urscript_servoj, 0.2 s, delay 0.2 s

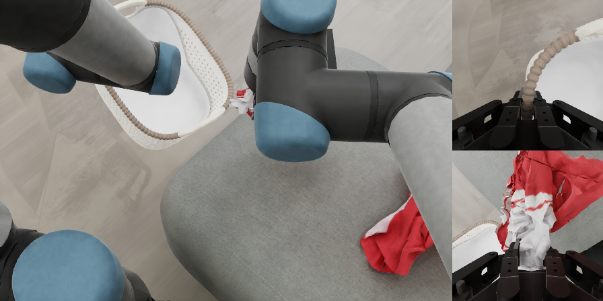R joints -140 -71 101 -132 -84 84, 375 274 152, 9 21 -97, -68 -70 -21, 23. L joints -149 -73 134 -161 -79 -40, 299 638 9, 6 25 -97, 95 -30 -2, 7. Camera 10 -2 812, 36 34 -87, 69 -73 0
servoj([-2.4466, -1.2395, 1.7663, -2.3009, -1.4671, 1.4742]) # right
rq_move(186) # right
servoj([-2.6010, -1.2748, 2.3379, -2.8173, -1.3844, -0.7068]) # left
rq_move(234) # left

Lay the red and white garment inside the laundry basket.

servoj([-2.4509, -1.2115, 1.7414, -2.3222, -1.4101, 1.2677]) # right
rq_move(255) # right
rq_move(255) # left
